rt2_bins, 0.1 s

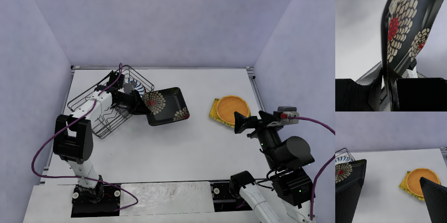R 186 -278 387, 99 12 3, 12 -98 -16, 92. L 335 83 167, 13 -78 -61, 16 -59 79, 7. Camera -154 27 963, 52 -4 -85, -3 -100 2

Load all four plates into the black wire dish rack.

0 128 128 128 128 128 128 0 136 144 128 128 129 141 255
